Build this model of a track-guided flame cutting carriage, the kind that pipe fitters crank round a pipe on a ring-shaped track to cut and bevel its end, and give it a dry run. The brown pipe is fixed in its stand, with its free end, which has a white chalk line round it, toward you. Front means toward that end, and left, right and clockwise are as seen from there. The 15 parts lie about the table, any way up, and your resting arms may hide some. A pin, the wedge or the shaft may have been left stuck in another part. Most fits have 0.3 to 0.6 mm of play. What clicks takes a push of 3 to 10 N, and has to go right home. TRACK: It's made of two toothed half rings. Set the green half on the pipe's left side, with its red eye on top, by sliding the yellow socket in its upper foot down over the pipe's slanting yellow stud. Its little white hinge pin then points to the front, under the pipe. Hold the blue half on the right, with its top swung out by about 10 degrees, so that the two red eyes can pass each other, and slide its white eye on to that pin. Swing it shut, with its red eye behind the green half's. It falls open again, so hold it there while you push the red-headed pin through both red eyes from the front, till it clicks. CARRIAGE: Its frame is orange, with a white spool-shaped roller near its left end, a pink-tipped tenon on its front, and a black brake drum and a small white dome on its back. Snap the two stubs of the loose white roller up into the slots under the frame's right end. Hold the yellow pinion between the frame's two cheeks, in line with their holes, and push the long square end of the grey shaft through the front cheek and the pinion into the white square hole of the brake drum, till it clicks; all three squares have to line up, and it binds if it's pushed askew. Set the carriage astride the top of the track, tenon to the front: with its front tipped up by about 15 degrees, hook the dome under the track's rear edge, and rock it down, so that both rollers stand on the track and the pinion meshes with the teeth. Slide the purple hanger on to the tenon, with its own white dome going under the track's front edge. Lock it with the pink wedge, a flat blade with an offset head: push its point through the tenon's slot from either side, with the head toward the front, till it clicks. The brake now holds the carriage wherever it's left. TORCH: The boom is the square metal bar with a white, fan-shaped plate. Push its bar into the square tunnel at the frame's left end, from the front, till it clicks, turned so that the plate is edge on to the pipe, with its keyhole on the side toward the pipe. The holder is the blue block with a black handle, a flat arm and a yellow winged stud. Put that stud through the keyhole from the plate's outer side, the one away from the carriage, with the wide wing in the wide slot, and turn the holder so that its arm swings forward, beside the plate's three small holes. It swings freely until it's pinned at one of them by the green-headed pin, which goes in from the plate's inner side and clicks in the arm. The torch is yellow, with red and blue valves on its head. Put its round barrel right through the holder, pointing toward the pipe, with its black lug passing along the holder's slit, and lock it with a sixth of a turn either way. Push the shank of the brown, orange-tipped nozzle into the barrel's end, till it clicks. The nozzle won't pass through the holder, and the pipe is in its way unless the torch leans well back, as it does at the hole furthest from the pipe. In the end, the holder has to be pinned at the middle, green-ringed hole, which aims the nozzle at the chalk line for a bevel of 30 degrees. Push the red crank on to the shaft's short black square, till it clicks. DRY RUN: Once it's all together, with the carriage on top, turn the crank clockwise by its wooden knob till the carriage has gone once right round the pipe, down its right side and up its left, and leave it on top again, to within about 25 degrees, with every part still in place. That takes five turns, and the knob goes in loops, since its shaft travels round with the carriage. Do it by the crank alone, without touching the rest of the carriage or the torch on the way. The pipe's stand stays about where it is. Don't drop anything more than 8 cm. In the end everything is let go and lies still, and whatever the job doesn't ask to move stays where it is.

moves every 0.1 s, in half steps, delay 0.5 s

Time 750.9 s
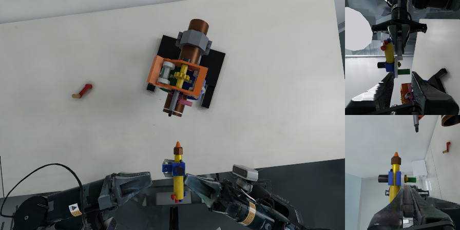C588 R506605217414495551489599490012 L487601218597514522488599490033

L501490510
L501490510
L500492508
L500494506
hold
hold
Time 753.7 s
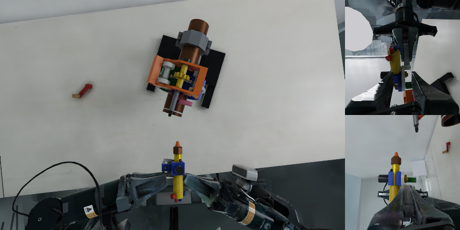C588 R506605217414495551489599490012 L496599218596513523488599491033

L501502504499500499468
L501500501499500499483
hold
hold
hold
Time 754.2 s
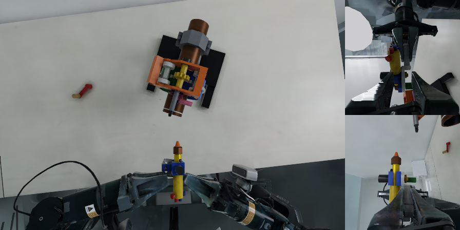C588 R506605217414495551489599490012 L496599218596513523488599491025

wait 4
R500500500500500500514
R500500500500500500514
R500502500500500500510
R500506500
R500508500
R500508500
R513508493
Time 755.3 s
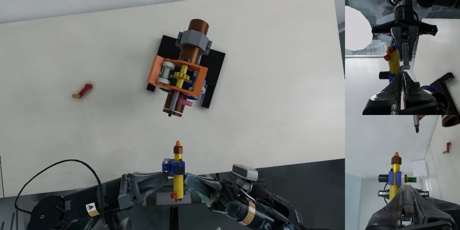C588 R506604217414495551489599490014 L496599219596513523489599490005

R523510486
R527512484
R520512489
R516512490
R516512490
R516512490
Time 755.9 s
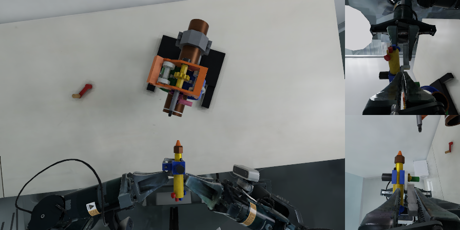C588 R506603216414493551487599491024 L496599219596513523489599490005

R517514492
R517514492
R516514490497500494500
R510514493497500494500
R506514497497500494500
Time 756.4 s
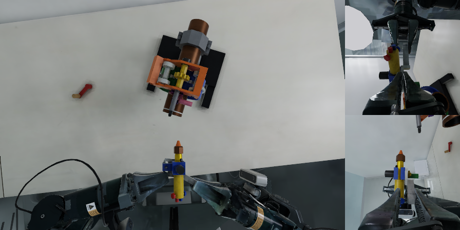C588 R510603214415493551486599491024 L497599219597513523489599489005

R501512499
R501512499
R501510499
R501510499
R500510500
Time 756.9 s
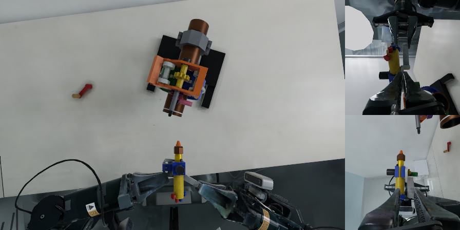C588 R513603213415493552486599491024 L497599219597513523489599489005

R500508500
R500506500
R500506500
hold
hold
hold
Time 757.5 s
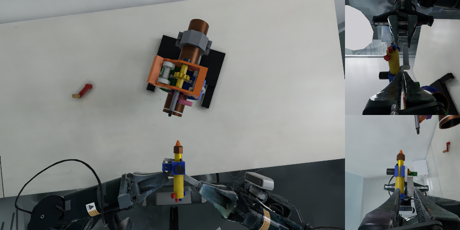C588 R513603212415494551487599491024 L496599219596513523489599490005

hold
L496496516499494499496
L491492531497486494496
L484488552493476490496
L477484571490466487496
L467486583486460486496
L462490589484456484496
L470494566489468489496
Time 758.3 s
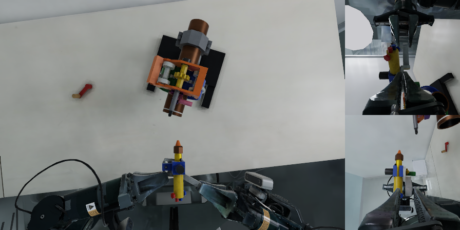C588 R513604212414494551488599490024 L496599219596513524489599489005

L467496566486468489496
L460498571484464487496
L469498557487472490496
L462500558486470489496
L455502562484466487496
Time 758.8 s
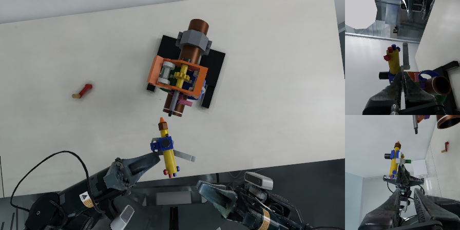C588 R513604212414494551488599490024 L491597232589508544500598482005

L445506569480460486496
L438510571476458484496
R472492497504494487526 L435516568476458484496
R442486493509488475526 L435516562475460483496
R425480496511486463513 L436518555475460483496
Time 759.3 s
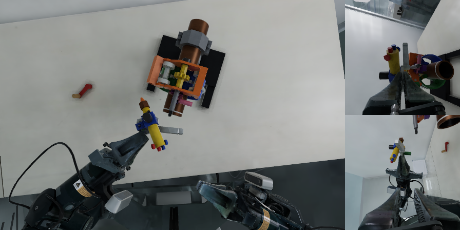C588 R513604212414494551488599490024 L484598243579508561511596474005

R422480498514486460500 L436522549475462483496
R428488507514486458500 L438526542472462483496
R434494513516488456500 L439528538472464483496
R443500523516490456500 L442532532470466482496
R450502530516494456500 L445534527472466480496
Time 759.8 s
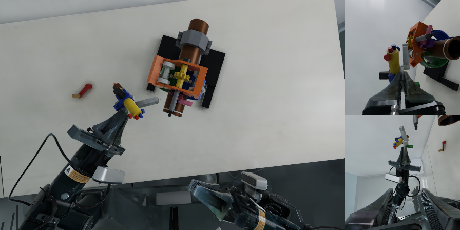C588 R508603212413501548496600491049 L470603255559514580528589463005

R459504541514498455500 L449536520470468479496
R467502549516500456500 L452536514470468479496
R476502558516502456500 L458538508469470477496
R482502561516504456500 L463540506468472476496
R489502565514506458500 L469540500468474476496
